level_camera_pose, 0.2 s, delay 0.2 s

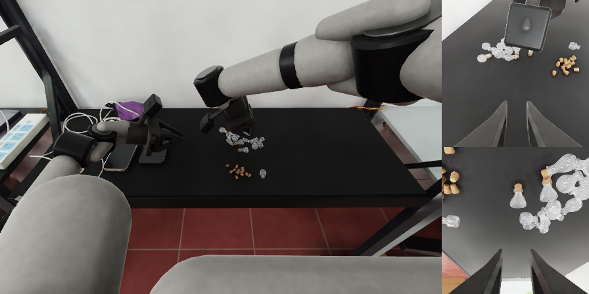R 80 420 465, 44 90 4, -6 -1 100, 26. L -116 414 440, 86 41 30, 33 -1 -94, 19. Base. Camera 499, 0 72 70, 100 0 0
R520605366544590504494499600026 L471604360586541530533499406019 B500500500

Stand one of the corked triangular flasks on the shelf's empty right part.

R519609367544590503494499600026 L471604360586541530533499406018
